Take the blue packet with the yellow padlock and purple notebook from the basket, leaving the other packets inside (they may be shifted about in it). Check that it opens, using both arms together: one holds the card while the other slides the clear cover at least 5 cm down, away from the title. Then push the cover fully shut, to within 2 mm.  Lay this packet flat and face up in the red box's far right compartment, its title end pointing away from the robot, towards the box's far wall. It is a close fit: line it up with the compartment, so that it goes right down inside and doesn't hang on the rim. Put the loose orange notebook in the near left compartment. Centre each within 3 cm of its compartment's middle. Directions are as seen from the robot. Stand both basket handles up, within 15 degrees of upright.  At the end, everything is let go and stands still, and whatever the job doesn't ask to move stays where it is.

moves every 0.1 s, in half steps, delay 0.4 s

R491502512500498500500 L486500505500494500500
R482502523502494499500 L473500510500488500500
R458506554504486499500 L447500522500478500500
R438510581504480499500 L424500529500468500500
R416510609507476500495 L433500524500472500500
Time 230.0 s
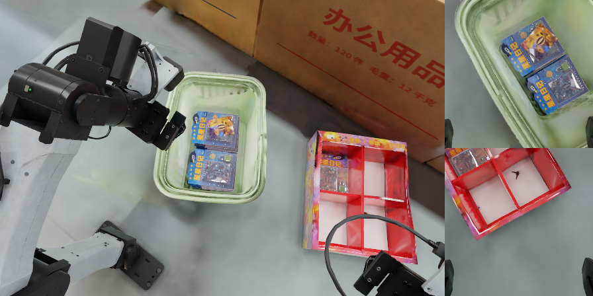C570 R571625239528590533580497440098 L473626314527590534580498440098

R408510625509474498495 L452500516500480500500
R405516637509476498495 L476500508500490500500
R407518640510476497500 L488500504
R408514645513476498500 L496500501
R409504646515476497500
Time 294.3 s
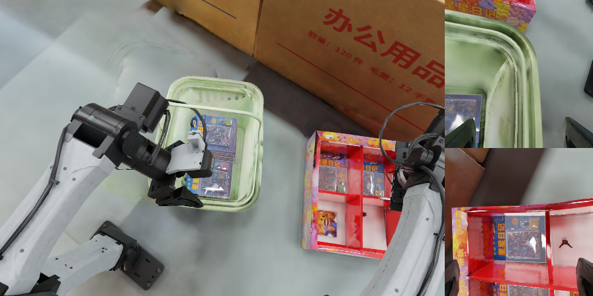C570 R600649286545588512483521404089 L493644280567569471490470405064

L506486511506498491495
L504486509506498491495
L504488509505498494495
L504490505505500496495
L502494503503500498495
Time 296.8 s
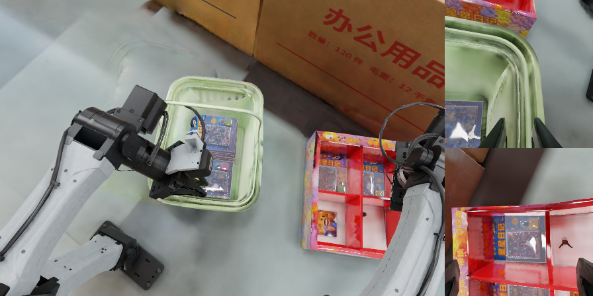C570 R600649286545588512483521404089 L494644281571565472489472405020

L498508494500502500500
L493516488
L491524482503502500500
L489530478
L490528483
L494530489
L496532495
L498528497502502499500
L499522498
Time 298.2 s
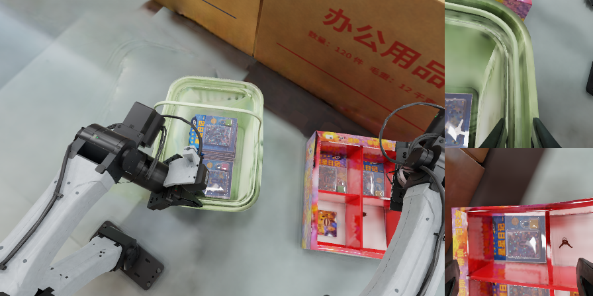C570 R600649286545588512483521404089 L492651277570565471488471405019

L499508498498500501494
L499508498500500500490
L500504500500500500492
L500502500500500500494
L500502500500500500495
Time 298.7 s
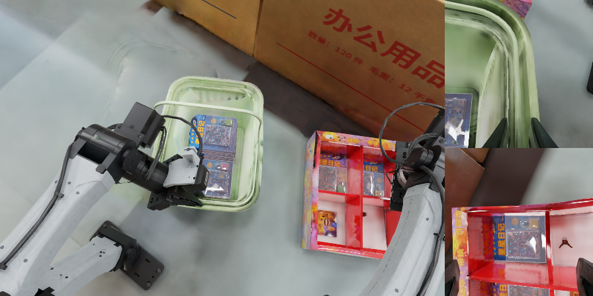C570 R600649286545588512483521404089 L491651277570565471487471405015

L500502500500500500495
L500502500500500500495
L500502500500500500504
hold
hold
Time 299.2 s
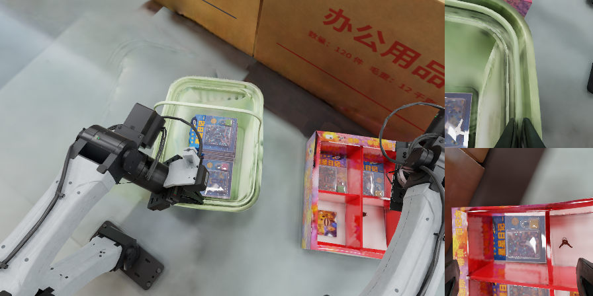C570 R600649286545588512483521404089 L492652277570565471487471405006

hold
L504502505501498502500
L508502511501496502500
L513500518
L518500524501494502500
L518500524501494502500
L516502525
L513502521
L509502518
L507502517
L505502516
L505502516
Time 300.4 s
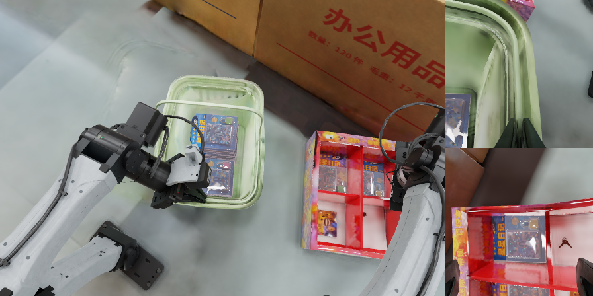C570 R600649286545588512483521404089 L493652278571564471489470405006

L503502515
L502502513
L501502512505500504500
L499502508
L498502507
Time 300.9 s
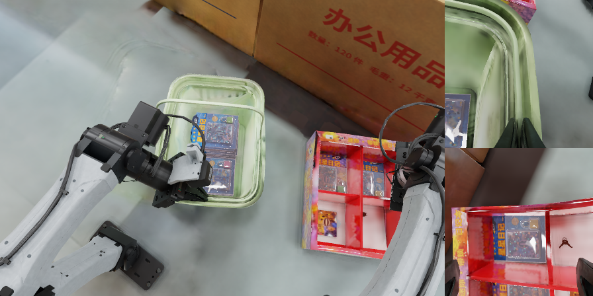C570 R600649286545588512483521404089 L494652278572564471489469405006

L498502504
hold
hold
hold
L500494503504498499507
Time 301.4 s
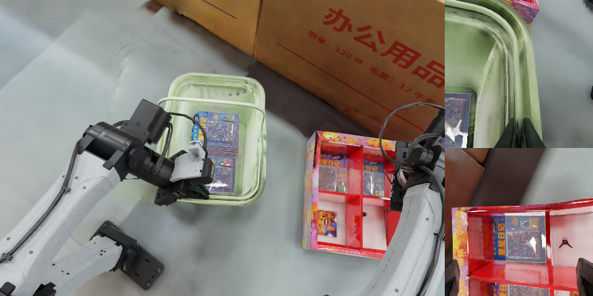C570 R600649286545588512483521404089 L494652279571564472490469405006

L498486504506496501500
L499470506510498500500
L499452506513498498500
L502436506514498495500
L501428502511500492500
L501438494507500492500
L501452487500502493500
L500470483495502494500
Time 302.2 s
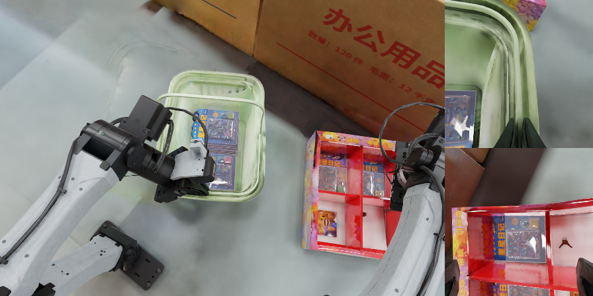C570 R600649286545588512483521404089 L494649282569569477491476403006

L500478480495502494500
L500484483494502495536
L501486484495500494536
L501498487502500499521
L501512487508498501500
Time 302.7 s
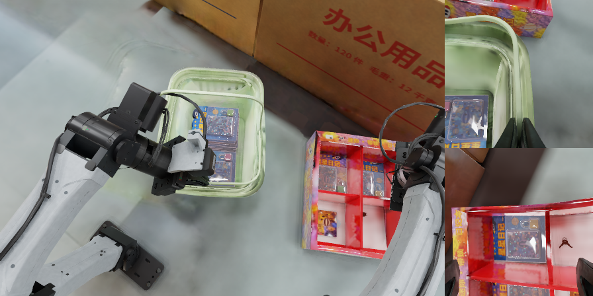C570 R600649286545588512483521404089 L495642285570570483492484402006

L494522489521496512500
L492530489529494519500
L490520497545492527500
L489512506558490532500
L493506500554494530500
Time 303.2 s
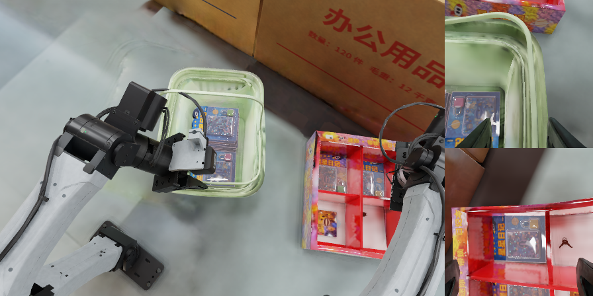C570 R600649286545588512483521404089 L494643288568573491494493400041

L493506498546496526500
L493508508523496515500
L495510516503496508500
L490494517496498505500
L492478509496504505500
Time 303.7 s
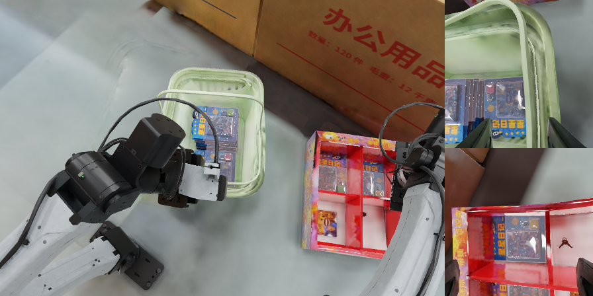C570 R600649286545588512483521404089 L495643288555582519491528405041

L498448511504508499495
L500434517509508496495
L503438528510508497494
L503448530509508498494
L503456535507510500494
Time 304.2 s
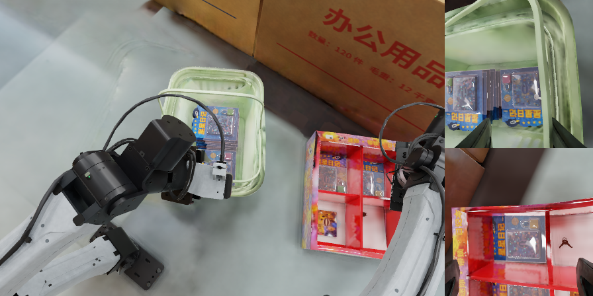C570 R600649286545588512483521404089 L495641292549583528491536407041

L504460539507510500494
L506464542507510500494
L509468546508510497494
L510476540505510496494
L511480539505510494494
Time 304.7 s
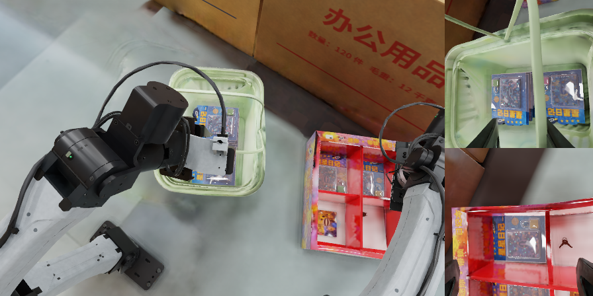C570 R600649286545588512483521404089 L496628303550577539493549413030

L511486522501510494494
L512492509498510494494
L511494494495510494495
L511496487494510492500
L511496484494510492500
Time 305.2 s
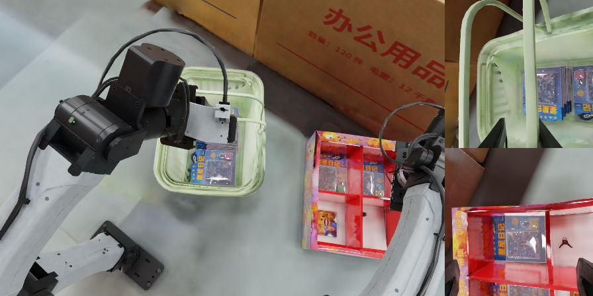C570 R600649286545588512483521404089 L496622316548575546493555417019

L510496483494510492500
L510496483494510492500
L510496483494510492500
L501488477494508492500
L493478473495506494500
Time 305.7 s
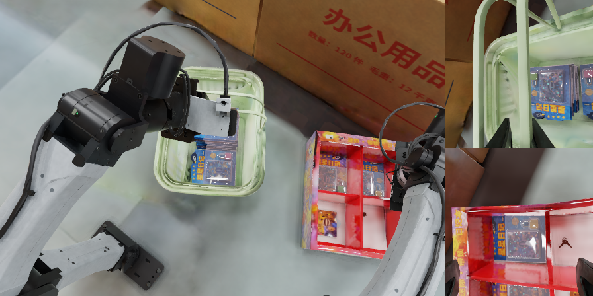C570 R600649286545588512483521404089 L496622318548574547492557418014

L474460462496504495500
L460444450
L427448442500490497500
L403460440502478499500
L373486442504462499500
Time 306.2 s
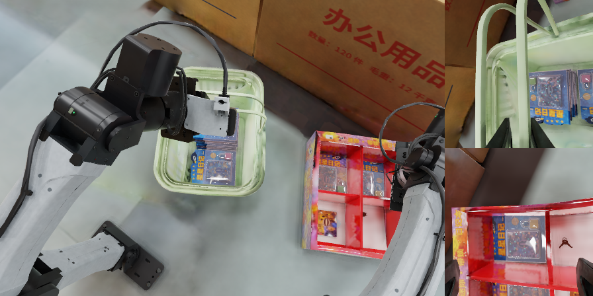C570 R600649286545588512483521404089 L497620317551573545492556417014

L358504448504450499500
L350520459504442499538
L354522464503440498538
L385522473500450497539
L418522476498466497519
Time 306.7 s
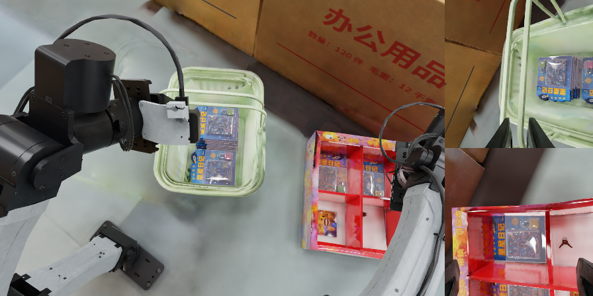C570 R600649286545588512483521404089 L480608310549566557505563423014

L465524483494488499510
L492528489490498500500
L509526488490506500500
L509522488492506499500
L507522490492504499500
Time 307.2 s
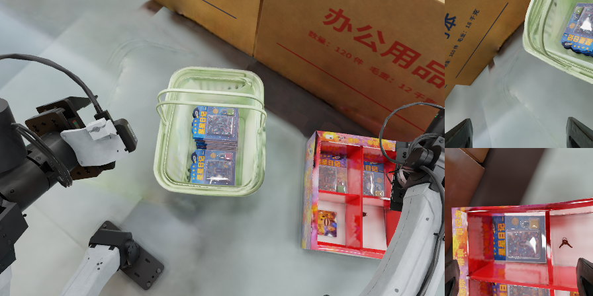C570 R600649286545588512483521404089 L453606304524558578534570437069

L507522490492504499500
L506518491492502499500
L504510492
L504506495
hold
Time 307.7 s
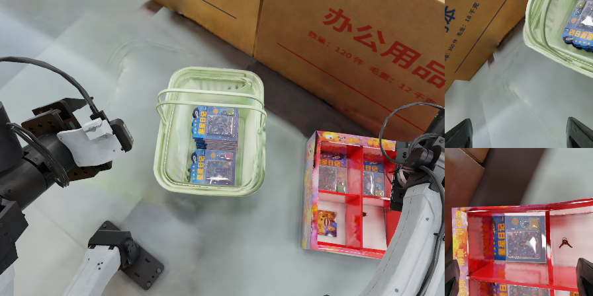C570 R600649286545588512483521404089 L452607304524559577535569437069

hold
hold
hold
hold
hold
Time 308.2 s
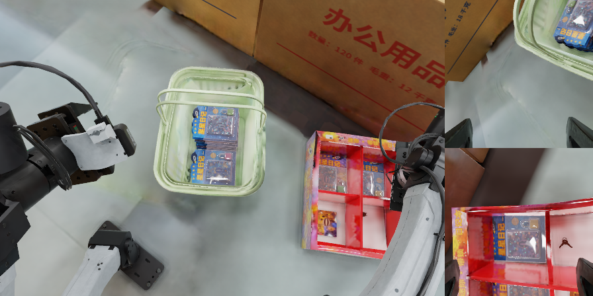C570 R600649286545588512483521404089 L453609303525562575534567434069

hold
hold
hold
hold
hold
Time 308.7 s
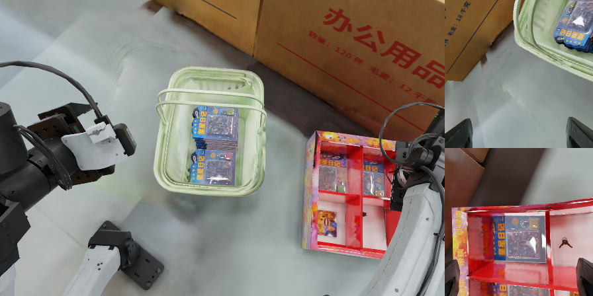C570 R600649286545588512483521404089 L453609303525562575535567434069

hold
hold
hold
hold
hold
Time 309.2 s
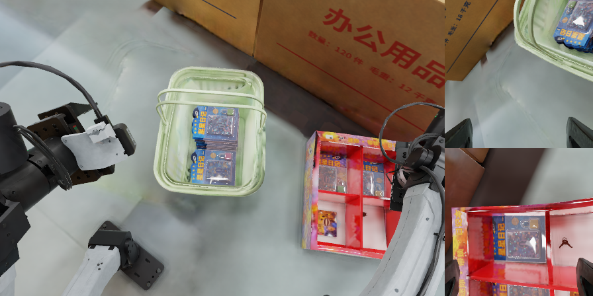C570 R600649286545588512483521404089 L453609303525562575535566434069

done
